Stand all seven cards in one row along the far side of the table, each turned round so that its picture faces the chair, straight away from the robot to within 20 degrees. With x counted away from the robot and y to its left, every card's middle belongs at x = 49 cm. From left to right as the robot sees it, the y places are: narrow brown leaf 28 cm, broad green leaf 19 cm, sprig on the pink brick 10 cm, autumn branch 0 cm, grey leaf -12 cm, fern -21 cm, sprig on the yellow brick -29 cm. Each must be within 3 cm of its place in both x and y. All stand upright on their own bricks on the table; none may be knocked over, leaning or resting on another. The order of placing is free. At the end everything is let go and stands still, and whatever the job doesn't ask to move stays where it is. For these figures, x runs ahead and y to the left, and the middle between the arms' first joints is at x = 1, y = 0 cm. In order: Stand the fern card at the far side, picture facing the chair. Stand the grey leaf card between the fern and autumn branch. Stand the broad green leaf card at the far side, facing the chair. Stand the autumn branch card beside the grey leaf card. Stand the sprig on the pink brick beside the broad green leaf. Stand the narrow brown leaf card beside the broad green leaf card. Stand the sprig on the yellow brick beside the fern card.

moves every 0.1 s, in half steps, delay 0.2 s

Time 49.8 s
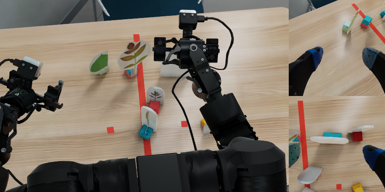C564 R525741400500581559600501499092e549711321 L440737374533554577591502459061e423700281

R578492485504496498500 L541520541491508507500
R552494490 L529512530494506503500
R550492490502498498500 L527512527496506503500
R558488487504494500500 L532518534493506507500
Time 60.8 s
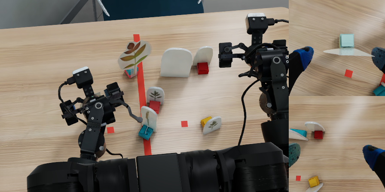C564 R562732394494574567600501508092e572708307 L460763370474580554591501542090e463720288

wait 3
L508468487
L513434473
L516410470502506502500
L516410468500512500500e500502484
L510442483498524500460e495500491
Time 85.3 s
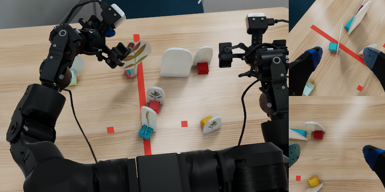C564 R562732394494574567600501508092e572708307 L484730396555570547564501423063e442698320

L496498503
L494498503
L498496504
L498496502
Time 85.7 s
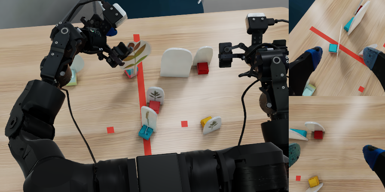C564 R562732394494574567600501508092e572708307 L485730396555570546562502422063e442696321

hold
hold
hold
hold
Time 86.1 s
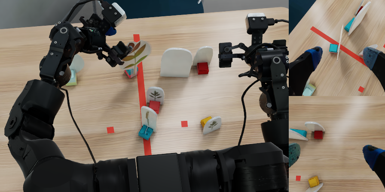C564 R562732394494574567600501508092e572708307 L485730397555569546563502422063e442696321

L515524510500502500500
L528546518500504500500
L534560516
L524554515
L513538510
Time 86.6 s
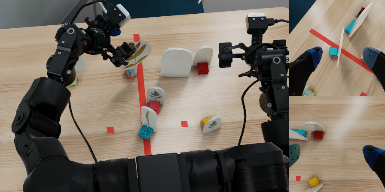C564 R562732394494574567600501508092e572708307 L488735399556569546562502422063e446696323

L511528507
L513526510e520484517
L509518505e512484514
L500512502500502504481
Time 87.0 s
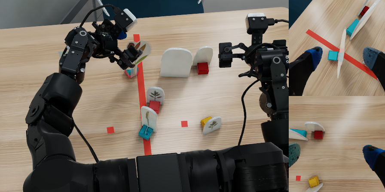C564 R562732394494574567600501508092e572708307 L492742402556569546562501422063e452695326

L502506502500500502481
L502504500500500502460
L504500498500502500460
L502500500500502500468
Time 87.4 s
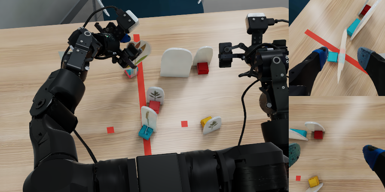C564 R562732394494574567600501508092e572708307 L492744402556569545562501422039e454693328

L502500500500502500488
hold
hold
hold
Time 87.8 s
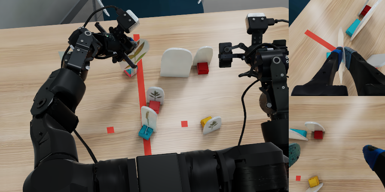C564 R562732394494574567600501508092e572708307 L492744403556569545562501422001e454693328

L502482498502498500500
L502462496502494500500
L506466499
L506486499
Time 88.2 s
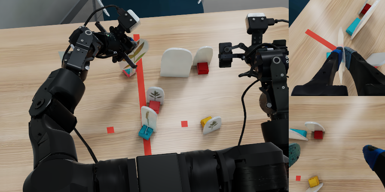C564 R562732394494574567600501508092e572708307 L492743402554570546562503422001e453693328

hold
hold
hold
hold
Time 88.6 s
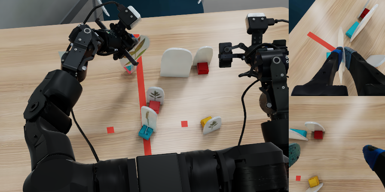C564 R562732394494574567600501508092e572708307 L493740402555569547563503422001e451693327

hold
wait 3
L505490491502484502500
L508480481503468504500
L523482462508468503500
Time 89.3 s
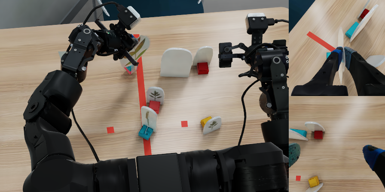C564 R562732394494574567600501508092e572708307 L492739402553570549566503425001e450694326

L526490455510468503500
L519494442507468505500
L516492435507466505500
L510490437505466505500
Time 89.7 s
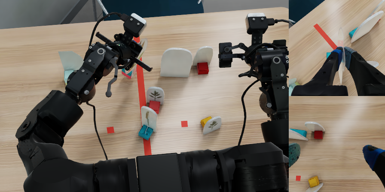C564 R562732394494574567600501508092e572708307 L494737396535569564583508445001e446701318

L505494438504468502500
L487496458502466498500
L478504469501466494500
L467506486501464494500e524532467
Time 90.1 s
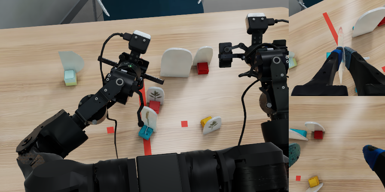C564 R562732394494574567600501508092e572708307 L494735384515567572595511470001e446707312

L466508494499464492500e536534466
L474506501497462490500
L477504505497462492500
L487510510499462494500
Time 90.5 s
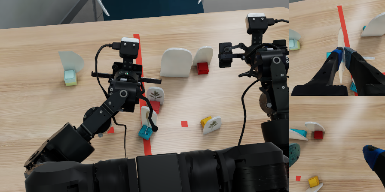C564 R562732394494574567600501508092e572708307 L487736381499567574600507496001e451712306

L493522509497462494500
L500524500493478495500
L498520498494490499500
L494516501e532506484
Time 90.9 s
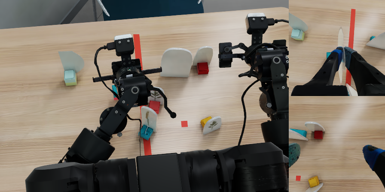C564 R562732394494574567600501508092e572708307 L486738383484568572598502520001e463716304

L502518502500496500500e534506482
L504520500
L500516500
L500516500
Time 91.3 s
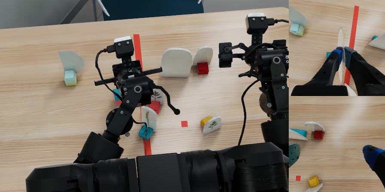C564 R562732394494574567600501508092e572708307 L485741383481569570597501525001e468717301

L502510500500500502540
L504506500498500502540e513500495
L504502502500502500540e512500497
L502502500500502500520
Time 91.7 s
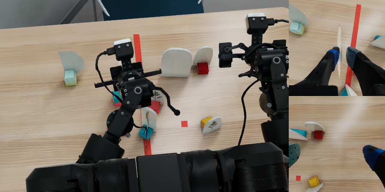C564 R562732394494574567600501508092e572708307 L485743383480569570597502526021e469717301

L500502500500500502507
hold
hold
hold
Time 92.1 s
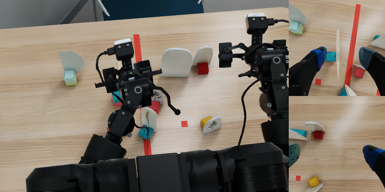C564 R562732394494574567600501508092e572708307 L485743383480569569597501526050e470717300

hold
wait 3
R468496494498498500470 L504474484
R441494489498496500470 L508450469
R441492491500494502483 L511450475
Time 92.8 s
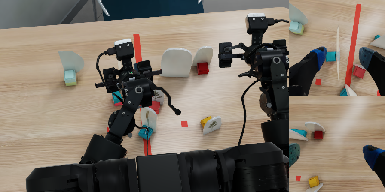C564 R562732394495574567600500507086e572709308 L485743383480570569597503526051e470717300

R443490491500494502500 L501456476504504498500
R437488490498496500500 L491452471e504506480
R421486488500494502500 L489442471504506498500e509506479
R446488494 L496462481502504496500
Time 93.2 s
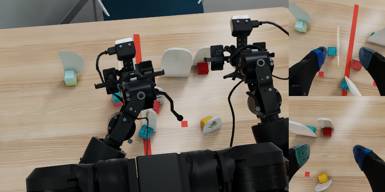C564 R551732391493576565599500510063e570710308 L485734378480569570597503525051e469718299

R450490494500496500500 L466484498506510499500
R439488491498496500500 L441498505508518501500
R419486488500492502500 L418496508510516501500
R448488494 L451496504506510501500
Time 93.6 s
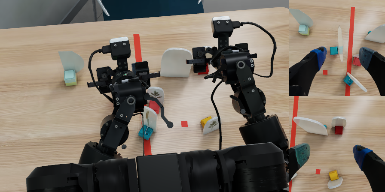C564 R540731389492577563599500512063e566711310 L482728375486567573599502517051e467719296

R451488492500496502500e494494517 L449498506508510501500
R441488491e485494524 L446502510508520497500
R427486489500494500500 L416506510510518501500
R449490492500494502500 L449502506506510501500
